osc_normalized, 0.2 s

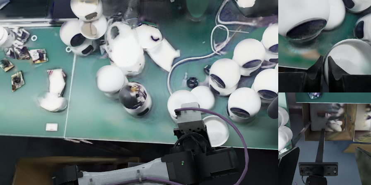R 279 -391 311, 49 -1 -87, -2 -100 0, 87. L 131 238 89, 77 -1 -64, 11 -98 16, 7. Camera -2 215 1060, 23 19 -95, 4 -98 -18

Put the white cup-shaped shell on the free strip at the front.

[0.000, 0.000, 0.000, 0.000, 0.000, 0.000, -1.00, 0.000, -0.001, -0.035, 0.004, 0.000, -0.002, 1.00]
